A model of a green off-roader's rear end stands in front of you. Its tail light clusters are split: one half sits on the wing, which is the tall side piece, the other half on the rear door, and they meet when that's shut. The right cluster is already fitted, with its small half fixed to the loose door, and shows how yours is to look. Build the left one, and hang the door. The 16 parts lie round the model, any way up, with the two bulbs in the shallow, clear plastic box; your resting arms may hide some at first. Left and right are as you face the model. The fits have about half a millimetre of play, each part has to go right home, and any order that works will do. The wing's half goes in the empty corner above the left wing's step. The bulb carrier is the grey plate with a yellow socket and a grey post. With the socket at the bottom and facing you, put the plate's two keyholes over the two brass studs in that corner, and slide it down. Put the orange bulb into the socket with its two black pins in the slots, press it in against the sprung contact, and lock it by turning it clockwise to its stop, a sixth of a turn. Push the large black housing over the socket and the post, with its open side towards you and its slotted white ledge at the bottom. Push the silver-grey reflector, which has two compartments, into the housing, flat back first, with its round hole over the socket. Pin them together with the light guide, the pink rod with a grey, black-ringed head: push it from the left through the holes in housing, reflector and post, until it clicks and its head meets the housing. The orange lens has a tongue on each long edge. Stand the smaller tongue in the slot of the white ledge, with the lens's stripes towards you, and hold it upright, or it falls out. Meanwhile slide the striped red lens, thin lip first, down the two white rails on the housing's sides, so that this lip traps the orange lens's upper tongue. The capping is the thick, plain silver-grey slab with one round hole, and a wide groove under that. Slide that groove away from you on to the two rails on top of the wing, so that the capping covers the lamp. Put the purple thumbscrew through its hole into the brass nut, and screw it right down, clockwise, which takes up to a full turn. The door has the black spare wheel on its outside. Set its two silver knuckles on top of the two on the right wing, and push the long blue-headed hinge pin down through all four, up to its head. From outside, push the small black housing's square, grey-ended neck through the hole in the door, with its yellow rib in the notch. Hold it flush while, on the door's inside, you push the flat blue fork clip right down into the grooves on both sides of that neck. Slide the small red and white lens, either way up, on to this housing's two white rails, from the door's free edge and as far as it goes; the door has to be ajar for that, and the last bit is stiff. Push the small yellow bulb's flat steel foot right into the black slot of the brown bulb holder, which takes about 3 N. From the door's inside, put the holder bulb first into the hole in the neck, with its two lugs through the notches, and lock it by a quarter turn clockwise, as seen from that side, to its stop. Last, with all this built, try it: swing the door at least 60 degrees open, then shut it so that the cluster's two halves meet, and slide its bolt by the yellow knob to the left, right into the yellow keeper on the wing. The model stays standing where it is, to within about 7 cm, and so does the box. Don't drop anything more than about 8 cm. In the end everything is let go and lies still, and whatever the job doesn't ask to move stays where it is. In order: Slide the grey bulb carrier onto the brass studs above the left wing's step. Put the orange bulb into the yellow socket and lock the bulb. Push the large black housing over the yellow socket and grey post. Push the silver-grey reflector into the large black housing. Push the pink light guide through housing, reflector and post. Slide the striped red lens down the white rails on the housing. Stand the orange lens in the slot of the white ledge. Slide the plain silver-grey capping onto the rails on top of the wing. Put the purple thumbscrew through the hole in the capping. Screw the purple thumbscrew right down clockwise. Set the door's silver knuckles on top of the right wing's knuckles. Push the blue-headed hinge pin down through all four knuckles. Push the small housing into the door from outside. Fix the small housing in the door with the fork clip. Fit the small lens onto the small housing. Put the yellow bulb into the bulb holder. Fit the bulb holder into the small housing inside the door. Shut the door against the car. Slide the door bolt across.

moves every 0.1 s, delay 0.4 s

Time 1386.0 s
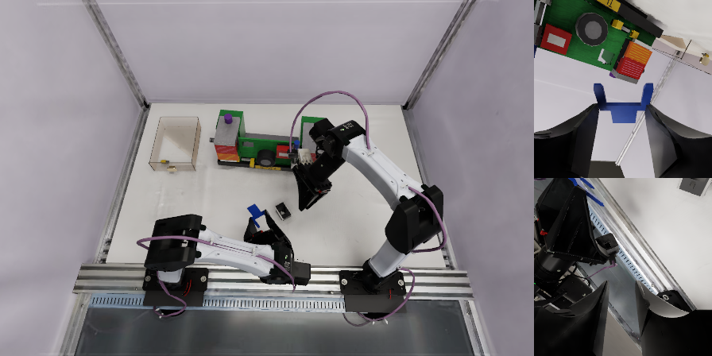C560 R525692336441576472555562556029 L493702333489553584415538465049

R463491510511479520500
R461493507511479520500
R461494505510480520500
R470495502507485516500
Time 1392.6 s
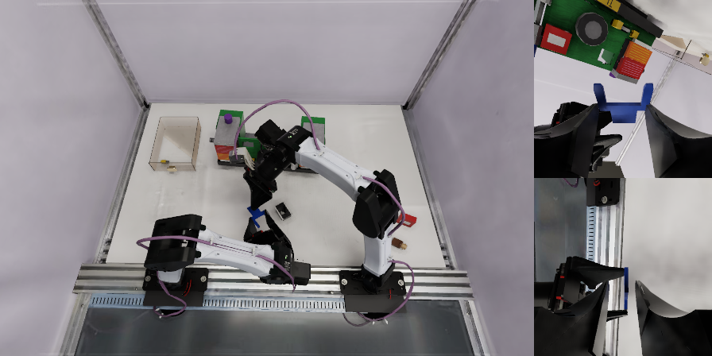C560 R490695336430558458491551586029 L493702333489553584415538465049

R498503502
R499503502
R499503501
R499503501
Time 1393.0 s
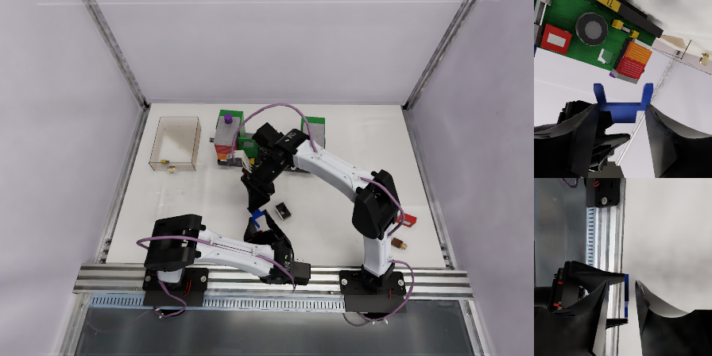C560 R488696335430558458491551586029 L493702333489553584415538465049

R500503501
R500503501
R500503501
R500503500
R500503500
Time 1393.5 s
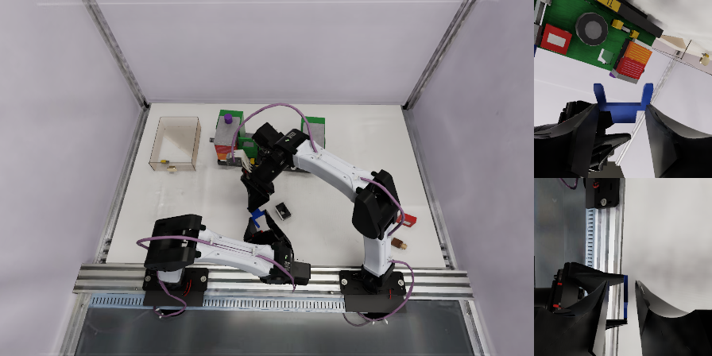C560 R488696336430558458491551586029 L493702333489553584415538465049

R500503500
R500503500
R500503500500500499472
R500503500500500499472
R500503500500500500481
R500502499
R500502499
hold
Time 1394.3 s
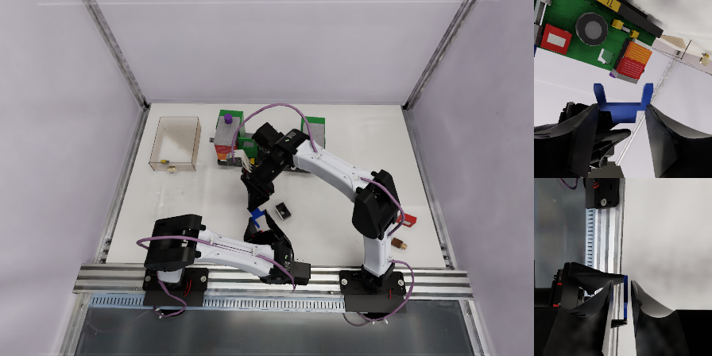C560 R488696336430558459491550586003 L493702333489552584415538465049

hold
hold
hold
hold
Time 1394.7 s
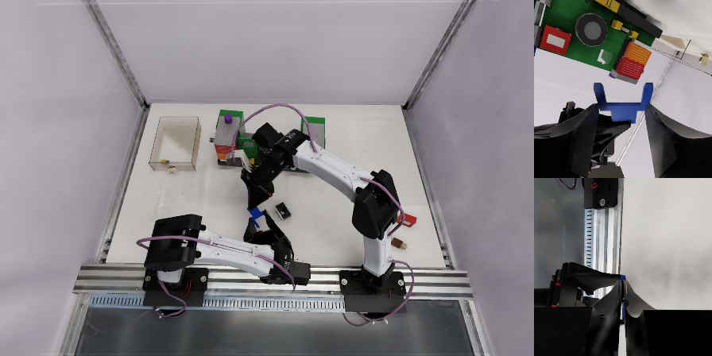C560 R488697336430558459491550586003 L493702333488553584415538464049

L500498501
L500498501
L500498501
L500498501
L500498501
L500498501
L500498501
L500498501
L500498501
L500498501501500500522
L500498501501500500522
L500498501501500500521
R500498501
R499497501 L500502498
R499497501 L500503498
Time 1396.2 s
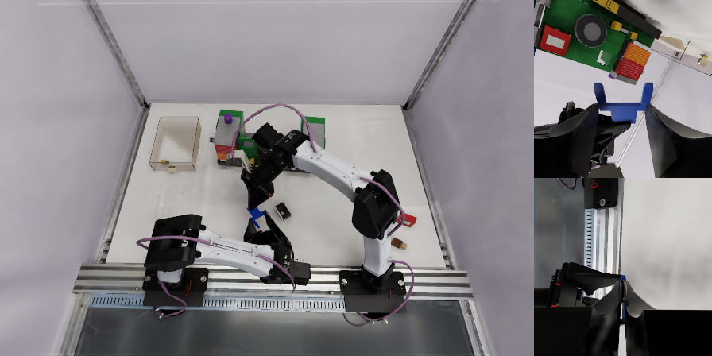C560 R488697336430558459491551586003 L493702333489553584415538464058

R499497501 L500503498
R499497501 L501502494
R499497501 L501500489498500501500
R499497501 L501498485
R499497501 L502496482
R499497501 L502498483497498499500
R499497501 L500502488497498500500
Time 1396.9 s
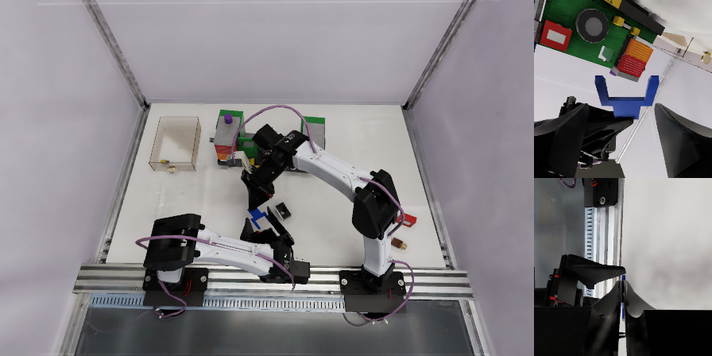C560 R488698335430558458491551585003 L492701333488551585415538465070

R499497501 L500502486497497501500
R499498501 L501500483498498501500
L502501484
L501504488
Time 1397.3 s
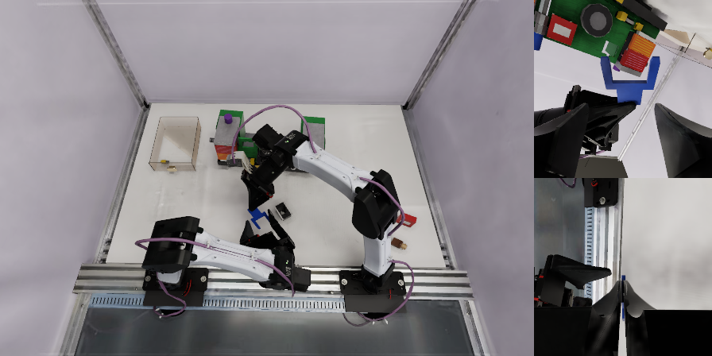C560 R488697335430558458491551585003 L493697329490551585414539467070

L498508494498497502500
L499509496498497502500
L500510496497497501500
L501509496497498501500
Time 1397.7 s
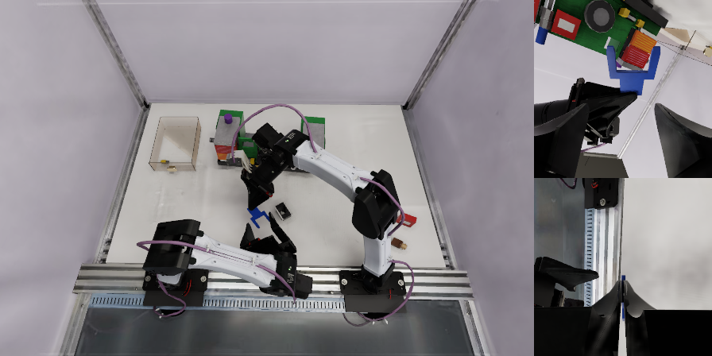C560 R488697336430558459491551586003 L494695326491551586414540467070

L501508496497498500500
L500505497
L500503498
hold
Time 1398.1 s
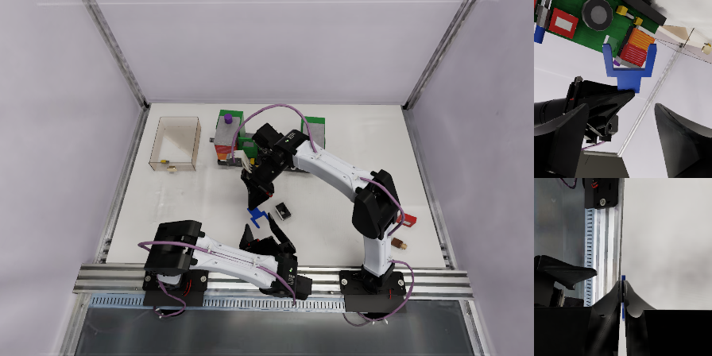C560 R488697336430558459491551586003 L493695326489551585414539466070

hold
hold
hold
R509494510501505499497
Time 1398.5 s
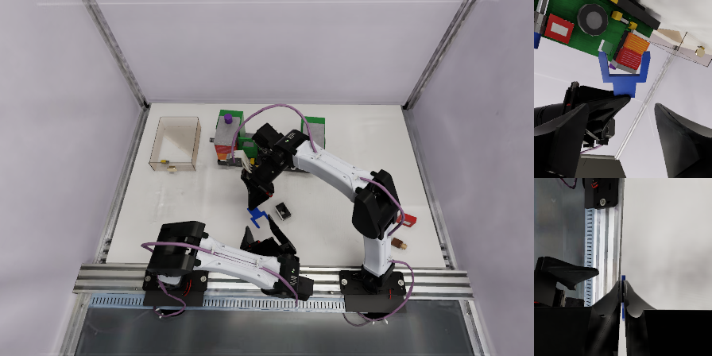C560 R488697336430558459491551586003 L493697325488553584415538464070

R519488520502509498497
R523484524503511497497
R530479529504514497497
R534473529506515497497
R537469526507516498497
R540467525508517498497
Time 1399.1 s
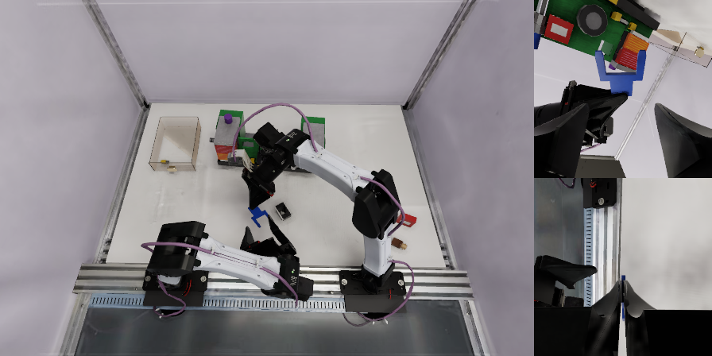C560 R489697338429559460494551586003 L493697325488553584415538464070

R542469524508517497497
R544473522507518497497
R546478520506518495497 L502498503497499501500
R547481518506519495497 L504497506493497502500
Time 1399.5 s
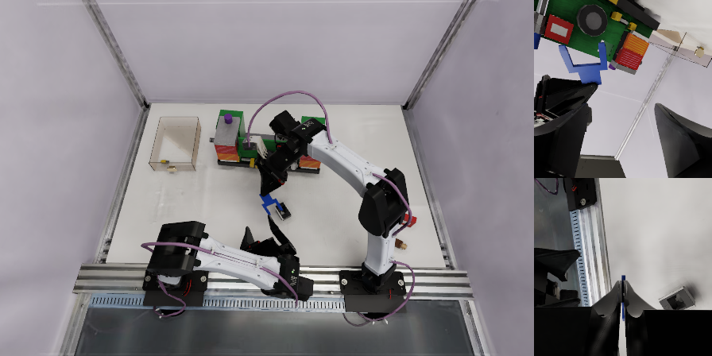C560 R498693347427562472508549587003 L493697325488553584415538464070

R547484515505518495497 L505497509489495503500
R549488512504519495497 L505498511485494504500
R551492509503520494497 L502500512483494506500
R548496507502519494497 L502502510483496507500
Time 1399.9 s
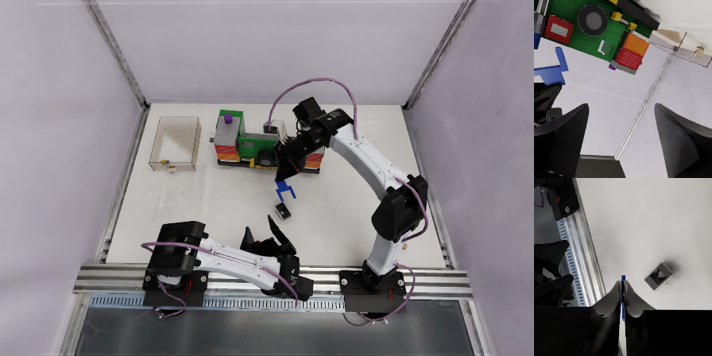C560 R511685357425566491526542587003 L494697325488554583415538463070

R548498505503519494497 L503502510481497506500
R549499504503520494497 L504503510480498506500
R546501503503518494497 L504504509481498505500
R547502503504520494497 L505505509480499504500
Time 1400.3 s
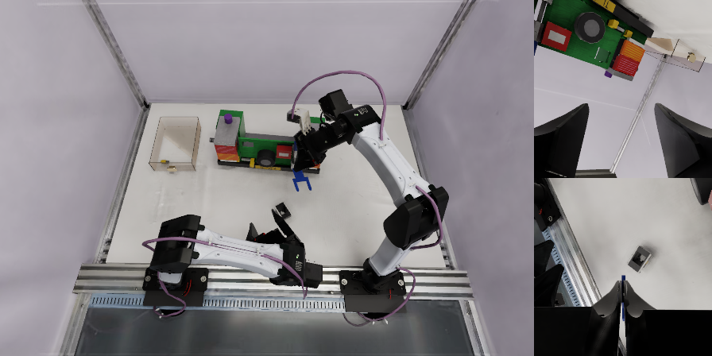C560 R522682362427568506541537583003 L496694328484563576418534455070

R548504502504520494497 L506507509478500504500
R543506500503519494497 L505506508479501503500
R545506502505520494497 L507507509479502501492
R545507502506520494497 L508509509478503501492
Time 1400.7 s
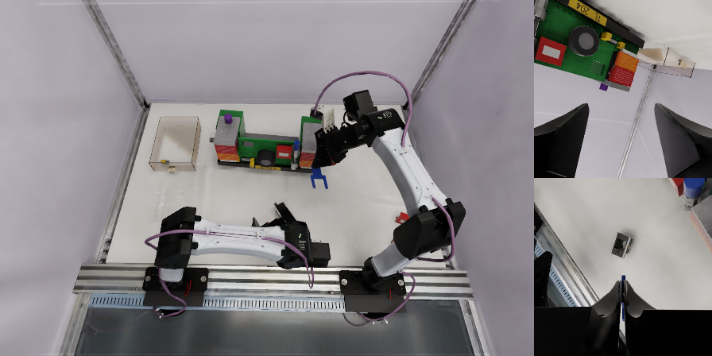C560 R537680365433571522559532574003 L499693332480575564419524446070

R541509502505518495497 L509510507480503500494
R543511501506519495497 L512513509478504499500
R543513500506520494497 L513516509477505498500
R537513500506518495497 L512515507480505498500
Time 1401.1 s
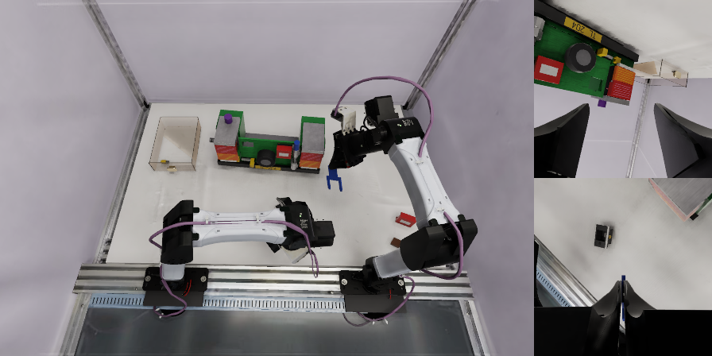C560 R548682364441574532571529564003 L500693336479583551419515443066

R538513499506518494497 L515520510478506496500
R538514499507519494497 L518525511476508495500
R530513500505515495497 L523530514475509492500
R520509502505510496497 L526533517475509490500
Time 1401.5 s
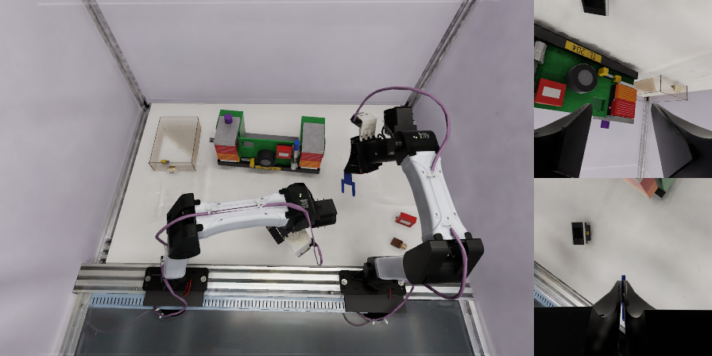C560 R562686362452576544584524549003 L503696341481592534419505442063

R509502506505505497497 L522525510481508490500
R506503507504503498497 L523523507484508489500
R505503505503503499497 L521521504487507489500
R505504504503503499497 L519522505488506490500
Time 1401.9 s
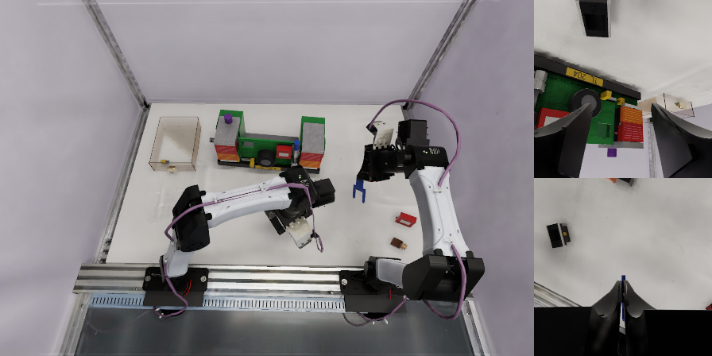C560 R569689361461577551590521538003 L505702346483597519417496444063

R505503503503503499497 L517523505490505491500
R504501503502502499497 L512522504492503493500
R502498502 L509520501494502495500
R501498502 L507519498495502496500
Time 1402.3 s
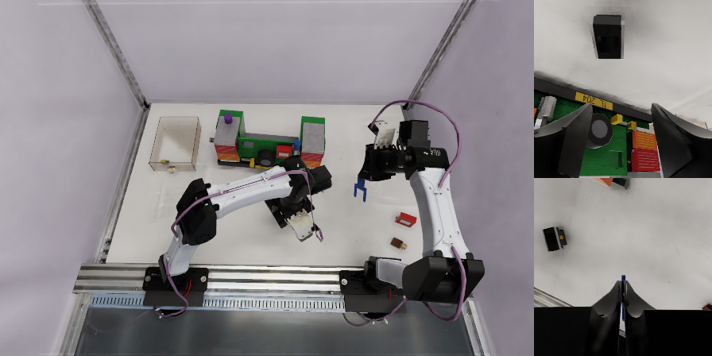C560 R570690362462576553591519537003 L509709350490599505414494450063

L506519498496501497500
L505519498496501497500
L505518499496501497500
L505516498496501497500
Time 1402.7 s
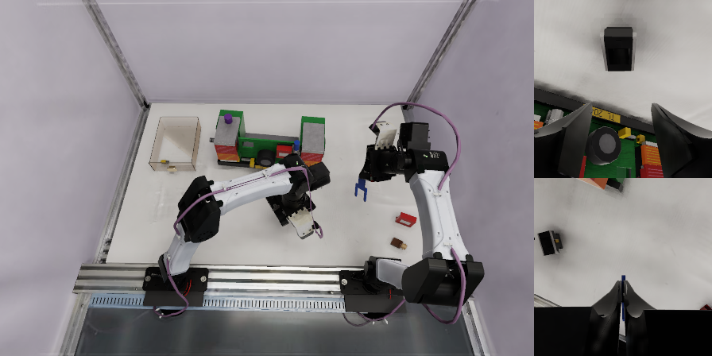C560 R571690362464575555592517536003 L511713352493600502413495452063

L504513498496501497500
L504511498496500497500
L503509498496500498500
L503508498496500498500
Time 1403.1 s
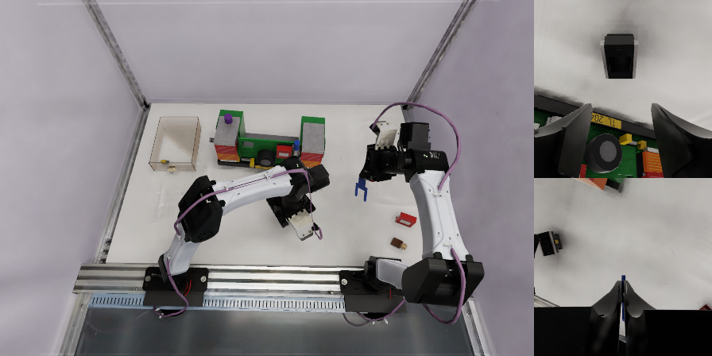C560 R571690362464575555592517536003 L511716352493600502412495452063

L503508498496500498500
L502507499497500498500
L501505500
L501503500
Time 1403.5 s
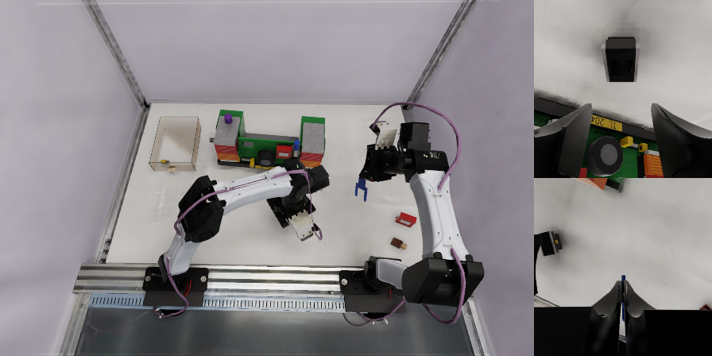C560 R571690362464575555592517536003 L512717351494600501412495452063

hold
hold
hold
hold
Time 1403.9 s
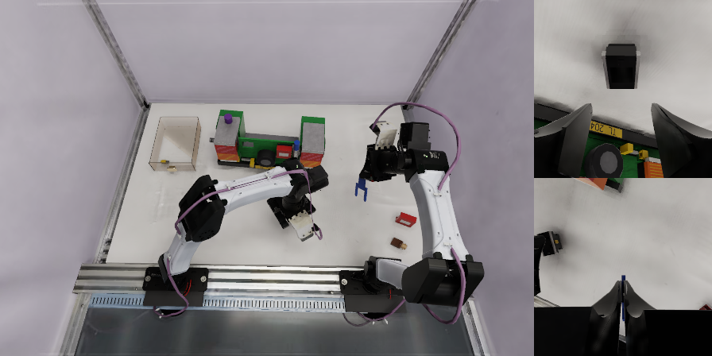C560 R571690362464575555592517536003 L512719351495600499412495452063

hold
hold
hold
hold
hold
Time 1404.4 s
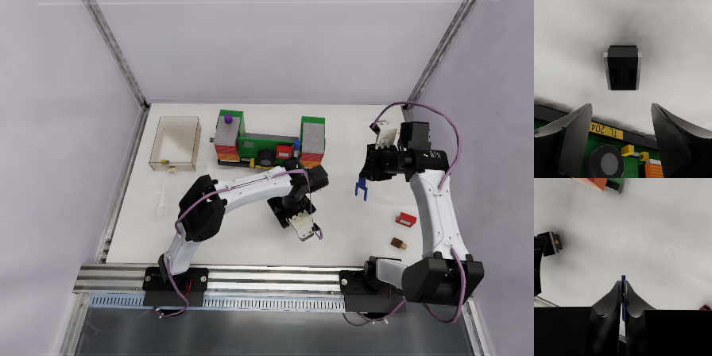C560 R571690363464575555592517536003 L512719351496600498412496452063

L500509500
L500516500
L500521500
L501521501500500500500
L503517502
L504512502
L503508502
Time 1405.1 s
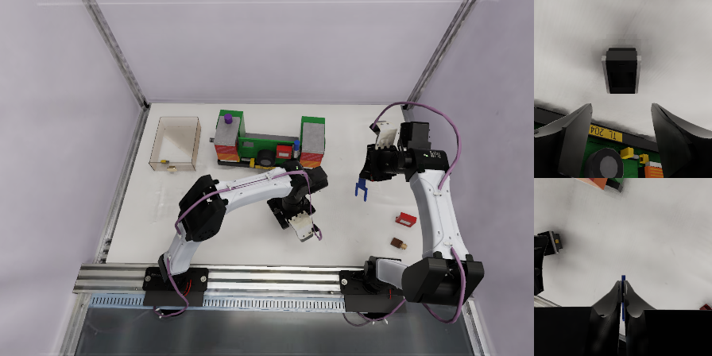C560 R571690362464575555592518536003 L512723351495600498412494452063

L503507501
L502508501
L501510500
L501511500
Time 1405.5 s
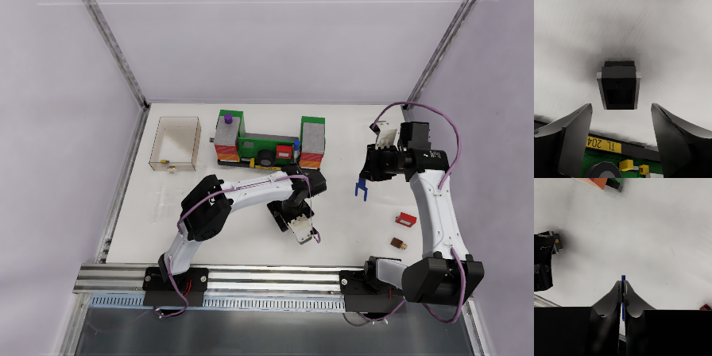C560 R571690362464575555592518536003 L512727351495600498412494452063

L501508500
L501505500
L501502500
hold
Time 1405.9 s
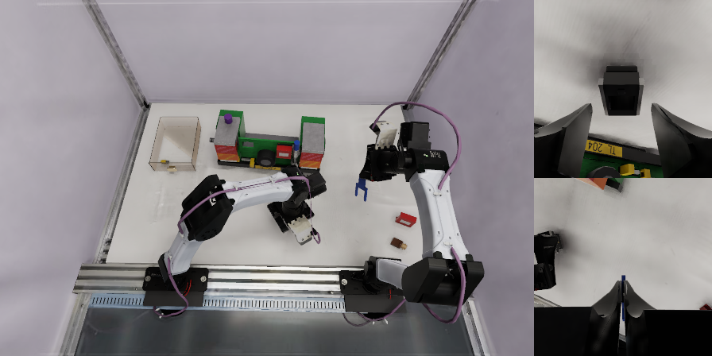C560 R571690362464575555592518536003 L512729351495600498412495452063

hold
hold
L500500500499499499460
L500500500499499499460
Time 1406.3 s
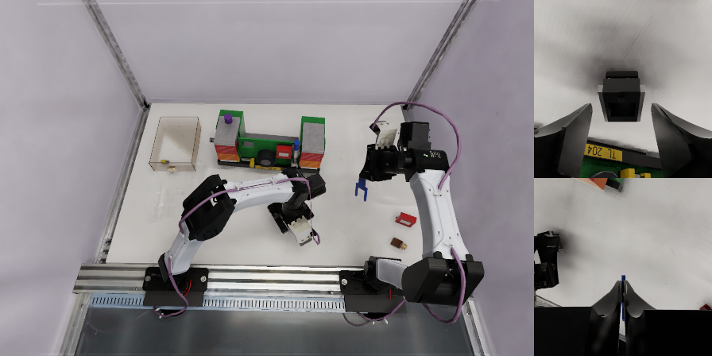C560 R571690362464575555592518536003 L512731351495600498412495452063

L500499500500499499460
L500499500499499500462
L500499500499499500462
L500499500499500500462
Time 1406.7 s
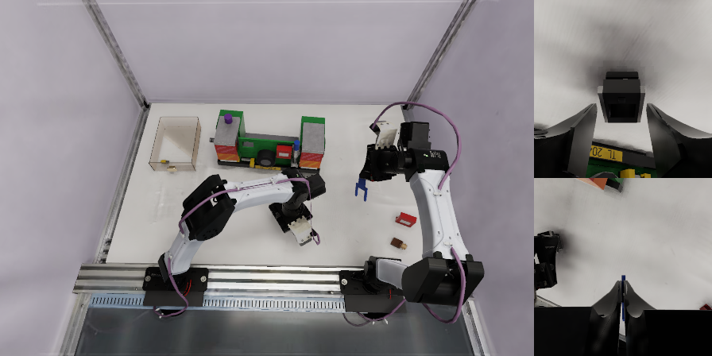C560 R571690362464575555592518536003 L512731351496600498412495452046

hold
hold
hold
hold
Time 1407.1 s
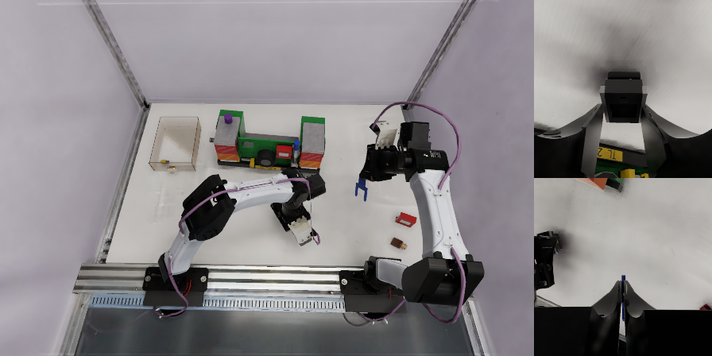C560 R571690362464575555592518536003 L512731351496600498412495452039

L502499500
hold
hold
hold
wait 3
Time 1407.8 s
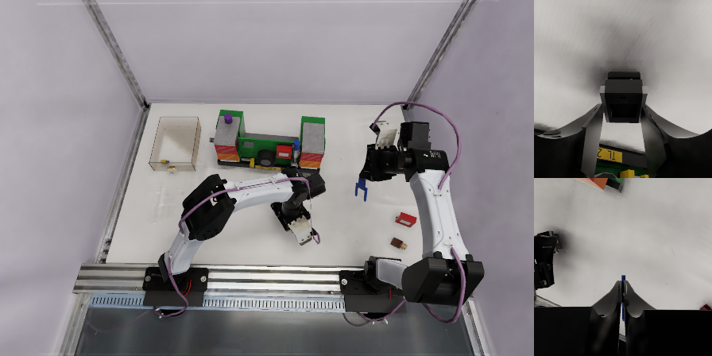C560 R571690362464575555592518536003 L512731351496600497412495452039

hold
hold
L501492501502500500490
L501484502
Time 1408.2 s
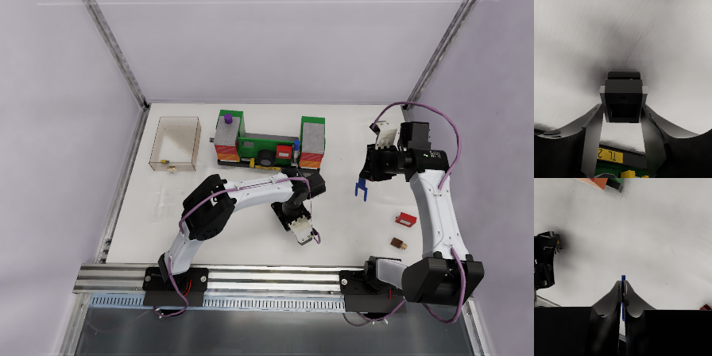C560 R571690362464575555592518536003 L513731351497600497412496452039

L504473508508500497490
L505464514513500494490
L505468519519499491490
L507469524524499488490
R495487506502498500497 L507474524525498486490
R491474513504496501497 L508481523525498486490
R490471514504496501497 L508486520521497488490
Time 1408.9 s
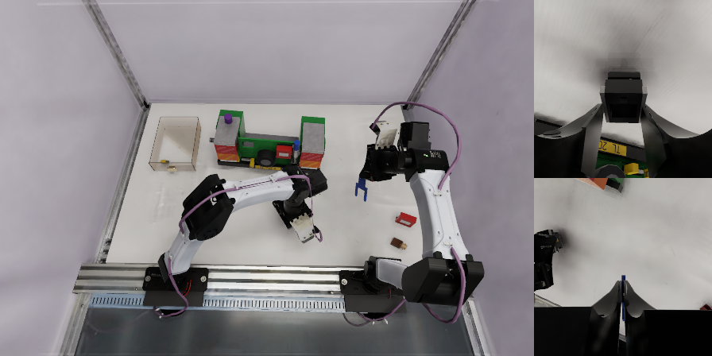C560 R571690362464575555592518536003 L514727354498600502412499452039

R484473518504493502497 L507486519520497488490
R479480518504491503497 L508483519520496487490
R475481522504489504497 L506482517520496486490
R472481526506487504497 L505480517520495486490
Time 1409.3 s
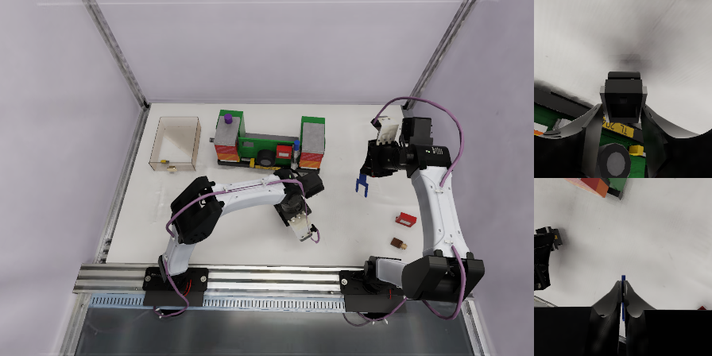C560 R571685366464573557591516537003 L514725357506598517413513453039

R469480529508486504497 L505480516520495485490
R467480531510486504497 L505479517520495485490
R467482530511486504497 L504478515519494485490
R468483529512487504497 L504477515518494485490
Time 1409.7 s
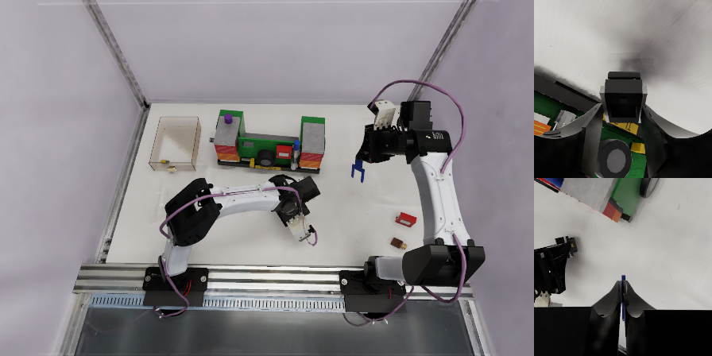C560 R566677373458569558588517544003 L514727360511595529414524454039

R469483528512487503497 L504475514518494485490
R469483527512487503497 L502475514518494485490
R468484527513487503497 L501474513518494485490
R467485526513487504497 L500473513517493485490
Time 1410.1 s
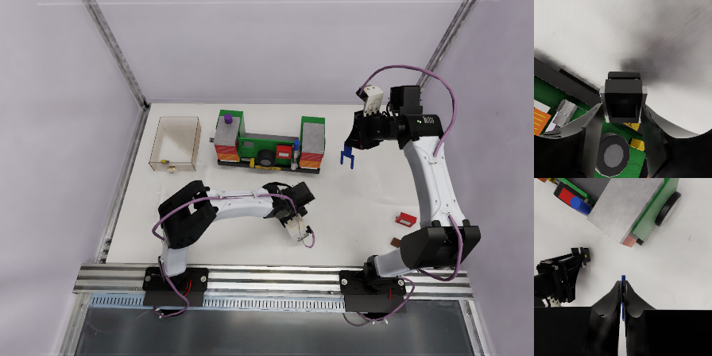C560 R557672382447563556581518556003 L513728362518590541418536456039

R467486525512487504497 L500472513517493485490
R466485525513487504497 L500471513518493484490
R465485524513487504497 L498471512518492484490
R464486521513487504497 L497471512518492484490
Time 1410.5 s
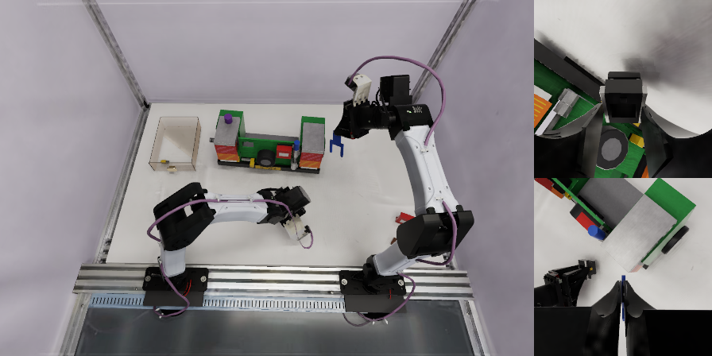C560 R549669388440558555575516565003 L512728364522585549421545458039

R463486520513487504497 L497469512518492483490
R463486520513487504497 L496468512518491483490
R458487520514486505497 L493466512518490482490
R454488520514485506497 L491464512519490481490
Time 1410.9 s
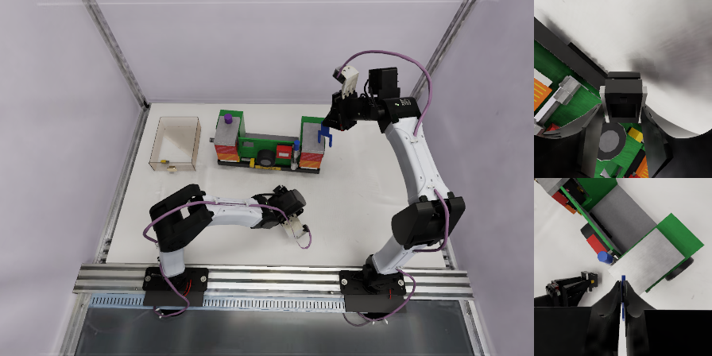C560 R541667394432552552567514573003 L511728365525578557426554460039

R452488519515484506497 L490463511520489480490
R449488517515483506497 L487461511520488479490
R448488515516483506497 L486459512520488478490
R449488513515483506497 L485458511520488478490
